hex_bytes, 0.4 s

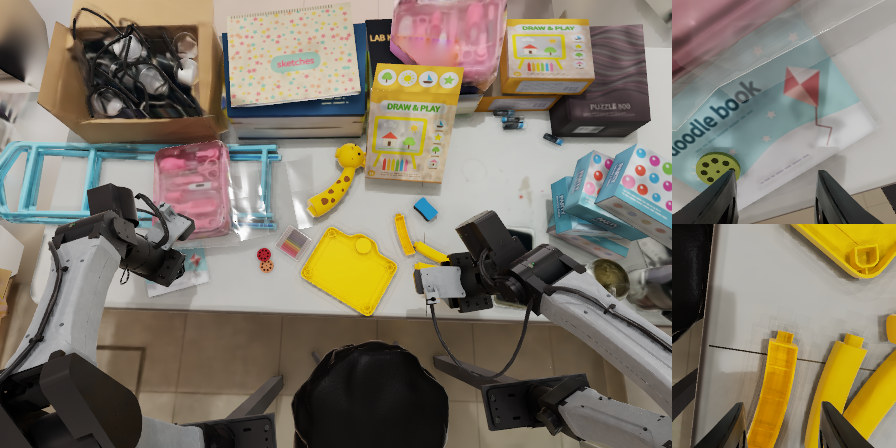R 211 716 62, -30 95 -3, -14 -1 99, 37. L -337 734 102, 1 100 -4, 92 -2 -40, 40. Camera 789, 0 97 25, 100 0 0

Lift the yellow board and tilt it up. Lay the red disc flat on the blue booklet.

97487788C8A770D4C29CF94FA818317D77E273F98A
